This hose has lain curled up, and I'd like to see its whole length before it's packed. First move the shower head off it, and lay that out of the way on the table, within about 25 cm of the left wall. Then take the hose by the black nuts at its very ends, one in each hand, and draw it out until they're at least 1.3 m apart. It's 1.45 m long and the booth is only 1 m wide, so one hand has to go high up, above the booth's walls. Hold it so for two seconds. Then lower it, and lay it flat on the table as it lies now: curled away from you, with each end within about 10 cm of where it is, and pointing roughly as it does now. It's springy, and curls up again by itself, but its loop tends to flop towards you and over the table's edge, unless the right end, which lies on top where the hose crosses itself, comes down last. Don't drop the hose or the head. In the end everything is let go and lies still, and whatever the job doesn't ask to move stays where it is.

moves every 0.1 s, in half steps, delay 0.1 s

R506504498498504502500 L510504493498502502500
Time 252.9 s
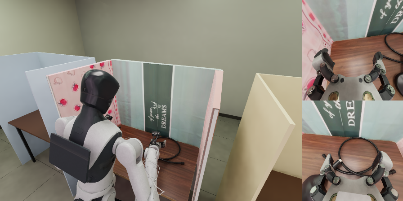C525 R518721506526527593596502472121e494706368 L413714558554527579583500444120e337708439

R514508493496510504500 L517508487494504504500
R527518487494520508492 L541514472488508509494
R537524482493526510492 L556518463485510511494
R551534475489536517483 L581526446481514515488
R565542470485544521488 L597532435477518517491
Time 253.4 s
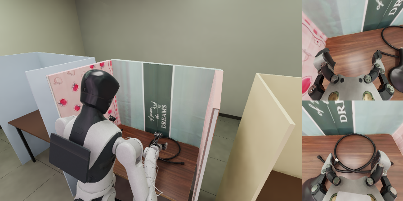C525 R525726502539534586590506457112e491708370 L421719551556540573579500439114e340709442

R568546468483548521482 L608532428473520517487
R570546468483550521488 L610534428471520520491
R568546468485550521482 L612532426473520519487
R568546468485550521488 L612534426473520521491
R568546468483550523482e476524581 L612536426471520522487
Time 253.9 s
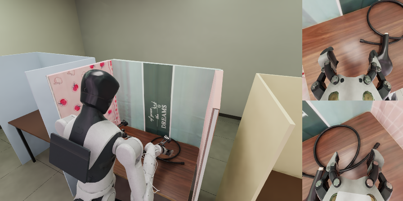C525 R542739492562556555561511421086e487713381 L446730533556566550569497427096e354712450

R570544470485550523487e475520591 L612534428471520520491
R568546470485552523482 L608534430473520519487
R570546468485550521488 L606534430473520521491
R563536475487542517483e499498590 L591530439477518517488
R553532479489536515488e487496587 L577524450481514513492e563476547
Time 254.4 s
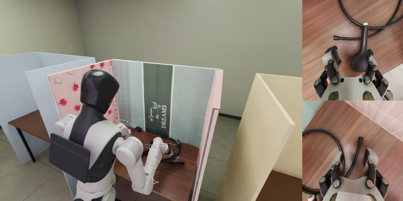C525 R559751483566573517519505402060e486716401 L472740515547585522557489418077e377710460

R531528486493528514493 L550518465487510511495e535480548
R525518489495520510500 L533512480492508508500
R514506495498510504500e490496531 L518504491496504504500
R504502500e485500519 L508500496e503496512
hold
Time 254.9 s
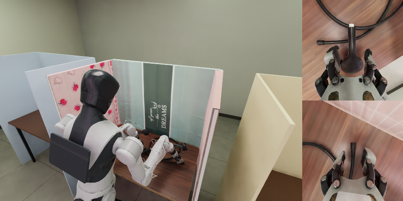C525 R565755480562579501501500400051e485715414 L482744508542590510552485416071e386707466

hold
hold
hold
L500510500
L500520500
L500540496500500502487
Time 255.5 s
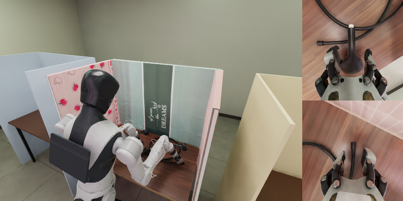C525 R565755480561579501501501400051e484715414 L483745508543590511552485416071e386706468

L500554494500500502487e479502517
L496540494500500502492e479502525
L494532500502500502488
L502530498500500500489
L500536494498500500492
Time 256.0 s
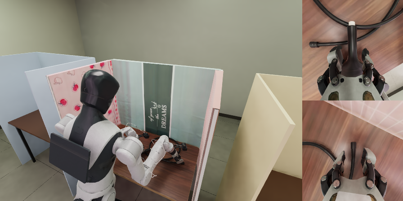C525 R565756480561579501501501400051e484715414 L483754508542590511552486416053e383707470

L500528494
L500522494500502500494e491498515
L500518494500502500494e491498519
L498516500
L500514498
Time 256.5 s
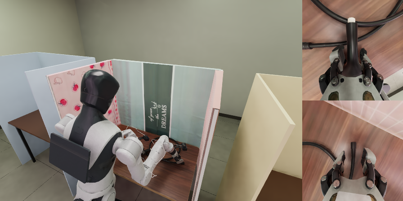C525 R565756480561579501501501400051e484715414 L483760507543590511552486416044e381707471

L500510498
L502510498
L502512496
L502508496e497496512
L502502496e497496514
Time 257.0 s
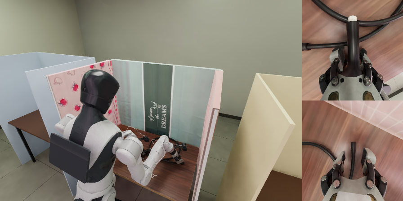C525 R565756480561579501501501400051e484715414 L483762507543590511552486416043e381707472

hold
hold
hold
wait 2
L500500500500500500460
L500500500500500500460
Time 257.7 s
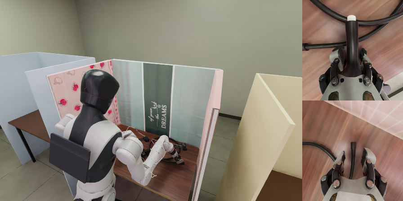C525 R565756480561579501501501400051e484715414 L483763506543590511552486416040e381707473

L500500500500500500464
L500500500500500500465
L500500500500500500465
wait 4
L500490500
L500480500
L502456500
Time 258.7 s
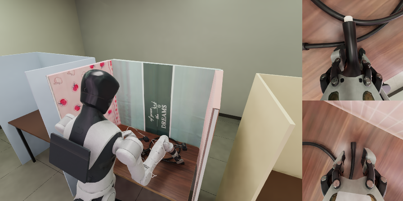C525 R565756480561579501501501400051e484715414 L483762506542590510552486416036e381707473

L502438502
L504438504
L504446504
L502468504e499490526
L502482504e495492526
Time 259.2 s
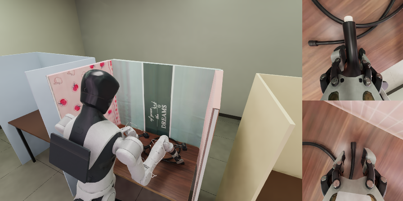C525 R565756480561579501501501400051e484715414 L483750506542590510552485416036e381706475

L500494504
L504496500
hold
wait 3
L494498508500498500490
L489500519500496500490
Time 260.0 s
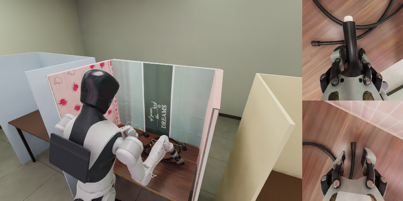C525 R565756480561579501501501400051e484715414 L483749506542590511552486416036e380705478

L472502542498492502490
L461504558498488502490
L446504583498484502490
L437504596498482502490e460488542
L430504608498478504490e458484546
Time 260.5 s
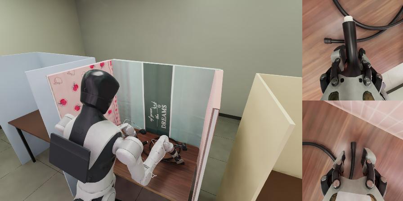C525 R565756480561579501501501400051e484715414 L475750519541591512559484421036e376704482

L426506612500478504490
L428506610498480502490
L426506610498480504490
L426504612498478504490
L426504610498478502490
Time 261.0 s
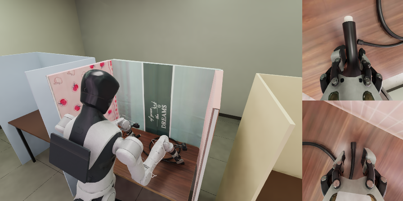C525 R565756480561579501501501400051e484715414 L458751545535592517572485433036e368701491

L424506610498478502490e478472541
L426504610498478504490e482466545
L424504612500478504490
L426502610498478502490
L429510602498480504490
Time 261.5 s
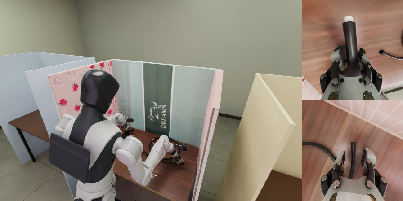C525 R565756480561579501501501400051e484715414 L440753571530593521584485447036e366694500

L435512596498482504490
L448524573498486502490
L461530556498488500490
L478538529498492500490
L487540517
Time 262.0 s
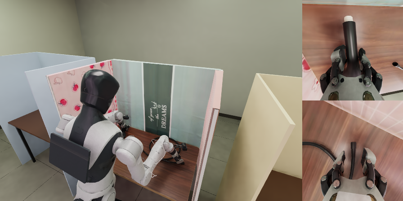C525 R565756480561579501501501400051e484715414 L427758590526593524590486458036e370686507

L494534504
L496524500
L498512500
L498506500
hold
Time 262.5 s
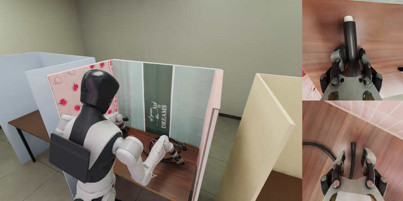C525 R565756480561579501501501400051e484715414 L426764592526594524590485459036e374683508

hold
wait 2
L498502500498500502514
L498502500498500502514
L500502500500500500513
hold
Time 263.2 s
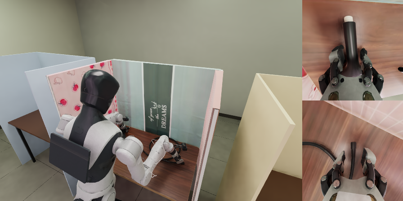C525 R565756480561579501501501400051e484715414 L426764592525594524590486459047e375682509

L498502498
L496502500
hold
hold
hold
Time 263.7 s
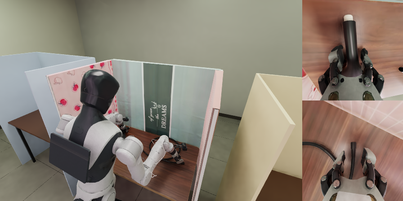C525 R565756480561579501501501400051e484715414 L426765592525594524590486459049e374683508

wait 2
L500492500
R500500500 L498484502
R502498500e473500519 L496468500
Re463500528 L496454498
L504444494502508502500
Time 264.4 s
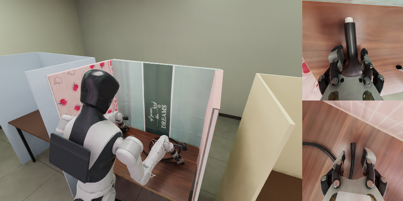C525 R566755480562579501501500400051e482715416 L426760592525594524590486459049e372684508

L509442485502516504500
Re467496526 L519452473505528510500
Re456494534 L526466465505538512500
R496504502 L535488452505548514500
L537500448507552516500
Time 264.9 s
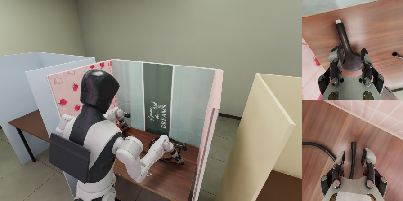C525 R566755480561579501501501400051e476714420 L430748586524595520579493439049e368684508

Re465492528 L541506444507554518500
Re462490534 L543510442507556518500
R494504502 L547510441507556518500
R500500498 L547506443507556518500
L547506443507556518500e516488507
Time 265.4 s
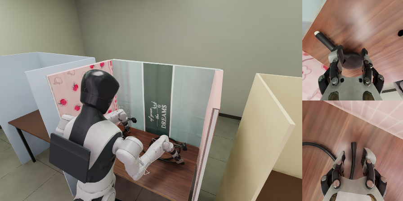C525 R566755480561579501501501400051e472713424 L441750572519597515541506409049e370685508

L545506443509556518500e516486507
Re481494517 L543506444509556518500
Re483494517 L545506443507556518500
L545506443507556516500
L545506445507556516500
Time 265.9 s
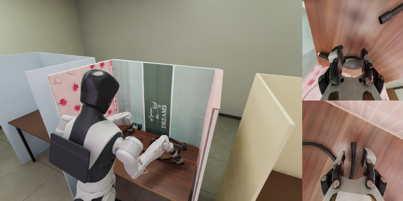C525 R565755480561579501501501400051e470713426 L452752557511598514491515402049e376682508

L545506443507556518500e534476506
L547506443507556518500e538470508
L541506450509556518500
L541506448509554518500
L537506452507546514500
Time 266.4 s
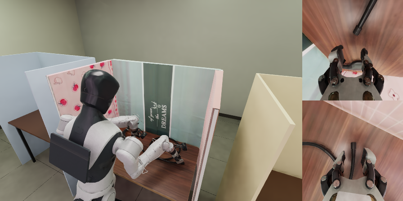C525 R566755480561579501501501400051e470712426 L462753543504599516443515419049e385678509

L534504458507540512500e536470502
L521504473505530510500e528464508
L513500485506522508500
L506500496504510504500
L504500496
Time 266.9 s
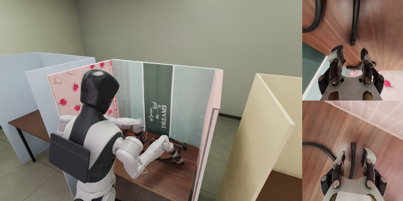C525 R566755480561579501501501400051e470712426 L468754535501598519422513438049e391673508

hold
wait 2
R506506500 L500508500
R510512501 L500516502
R518526501500498502490 L500530504500500502492
R522530501500498502490 L498538506498500502492e520486497
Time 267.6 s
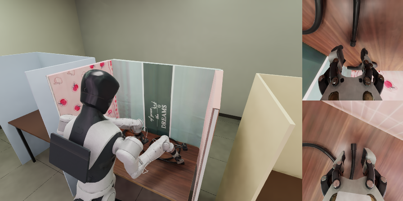C525 R567757480562579502501501400049e471712427 L469756535501598520421513440048e393673508

R518522497498500500493 L498530502498500502494e518478501
R512518499 L495518514504500502495
R512518499 L498518508
R512518497e503494512 L498520504
R510516499e501494512 L498520500e514490497
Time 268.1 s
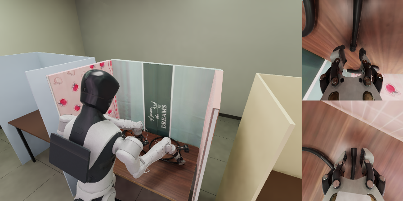C525 R571761480562579501502500400041e474712427 L468762537501598519421513440039e396671507

R504512502 L498514500e514484499
R504512500500500502495 L498508508
R508514500500500502495 L500512506
R506512500 L500512502
R504508500 L498510500
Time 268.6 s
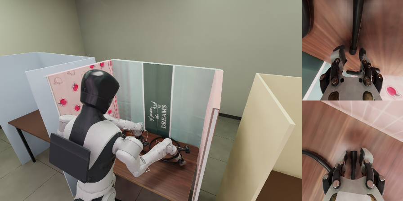C525 R573764480561579501502501400037e474711429 L468766537501598519421513440039e398669506

R502506500 L500508500e510488499
R502506498500500500495 L500506498500500500492e510488499
R500504500500500500495 L498500504502500502493
L498500500500500500495
R498504498 L500500500
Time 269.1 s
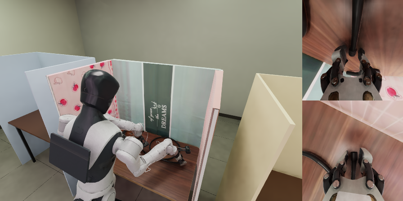C525 R574765480562579502502501400032e475711429 L468767537501598519421512439033e400668506

hold
hold
R500502500500500500468 L500500502500500500468
R500502500500500500468 L500500502500500500468
R500500500500500500478 L500500500500500500477
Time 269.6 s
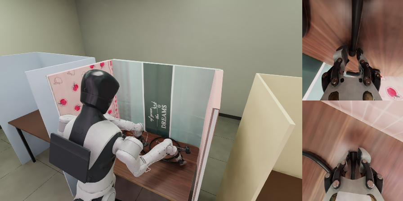C525 R574765480561579502502501400023e475711429 L468767537501598519421512439024e400668506

R500500500500500500478 L500500500500500500477
R500500500500500500478 L500500500500500500477
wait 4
R498486500502500498490
R498472500502500494490
R498436504505498486490
R496410506509496479490
R494382506513496473490
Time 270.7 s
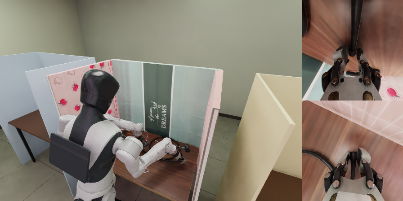C525 R573757480566575504502503400023e472712427 L468767537501598519421512439024e400668506

R492370504514496471490 Le510484499
R494364504514496469490 Le510482501
R494362504514496469490e488510471
R492362504514496469490e498510472
R494360502514496469490
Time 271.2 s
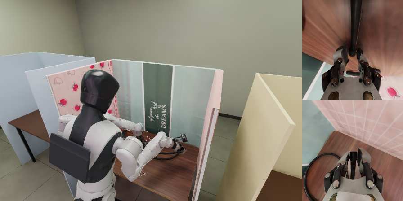C525 R572725481582556514507513401023e465714422 L468767538501598519421513440024e401666506

R494360500514496469490
R494358500514496469490
R494358498512496471490
R494358496512498471490e526500505 Le510486499
R494354496515498473490e533498510 Le510484499
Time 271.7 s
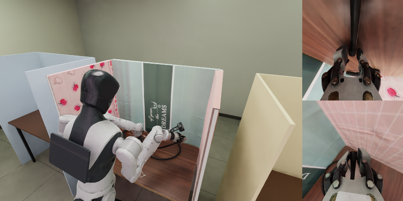C525 R571692481592532521515521403023e467714421 L468767537501598519422512439024e401666506

R494356496513498473490
R494354492513498473490
R491354490513498475490
R493354488515500475490
R493352488515500477490
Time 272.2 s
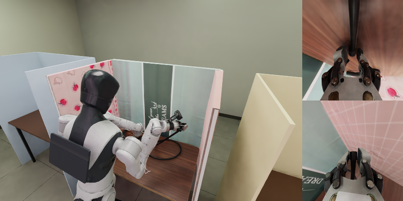C525 R569659480596510525522526406023e475712427 L468767537501598519421512439023e402664506

R493354484513500477490
R493352480513500477490
R495354478513500479490 Le510490497
R495352476513500481490 Le510488497
R494354472513500481490
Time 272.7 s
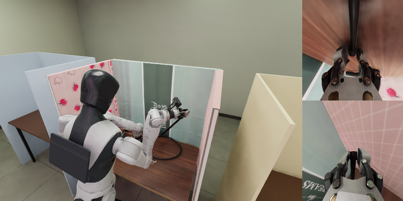C525 R568626477596492527528530409023e486703440 L468767537501598519422512439023e402663506

R496356470511500481490 L500500502
R496358468511498481490 L494498506498500498490
R498358466511498483490e531408562 L489498513
R502360460511500485490e523400561 L479494523496502496490
R502360458513498487490 L476492529496502494490
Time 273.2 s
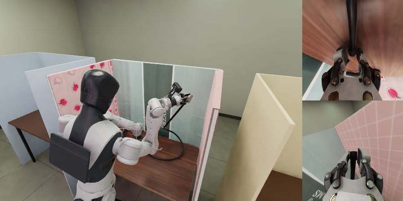C525 R568592471593477527534532411023e497684453 L467767538502598517421513440023e401662507

R502362454511498487490 L472490536496502494490
R503362450511498487490 L474490533494502494490
R503364448511498487490e521382525 L472490534494502494490
R505366446509498487490e513380517 L470490536494502492490e479472519
R505366446509496489490 L470490534494502492490e481470517
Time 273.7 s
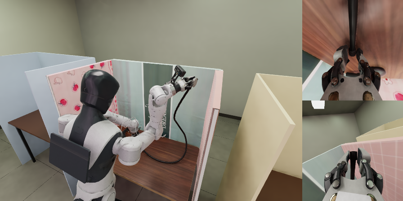C525 R569560462590466528539534415023e505657461 L461765545509599511420514441022e394659513

R507368442509496489490 L470488538496502494490
R507368438509496489490 L470488538496502494490
R509370437509496489490 L472490536496502494490
R509370435510496491490 L470490538496502494490
R508372433510498491490 L470490536494500494490
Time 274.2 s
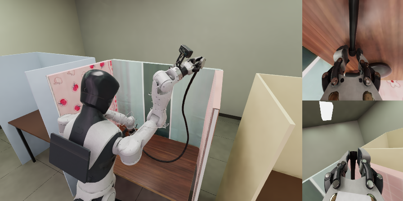C525 R572529449586458529546536419023e509629457 L455762552515599506419516443022e389655516

R508372431507496490490 L470488536494500494490
R508374431507496490490 L472488536496500494490
R508374429510496491490 L478490531498500494490
R508376431508496492490 L481492525498500496490e502488502
R504384434505496490490 L489496515e510488499
